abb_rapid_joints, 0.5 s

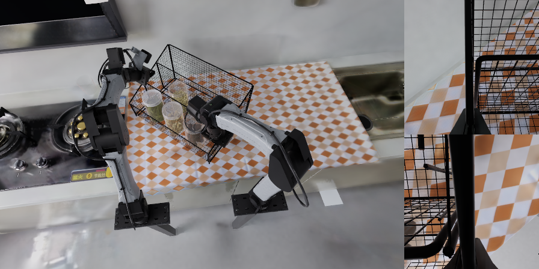R joints 39 87 72 -76 12 81, 221 -96 143, 12 -16 -98, -68 -73 3, 5. L joints 3 125 108 -28 38 28, 575 157 178, 59 -58 -56, -68 -74 5, 4. Camera -152 -7 891, 48 -3 -88, -11 -99 -2
T_ROB_R: MoveAbsJ [38.6,86.6,72.3,-75.9,11.7,81.2], vmax, fine, tool0;
T_ROB_R: g_MoveTo 4.7;
T_ROB_L: MoveAbsJ [2.9,125.2,108.3,-28.0,37.8,27.9], vmax, fine, tool0;
T_ROB_L: g_MoveTo 4.3;

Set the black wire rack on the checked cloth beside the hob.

T_ROB_R: MoveAbsJ [20.1,99.1,89.2,-65.3,9.8,34.7], vmax, fine, tool0;
T_ROB_R: g_MoveTo 0.0;
T_ROB_L: MoveAbsJ [8.3,110.8,92.2,-9.5,24.6,13.9], vmax, fine, tool0;
T_ROB_L: g_MoveTo 0.0;
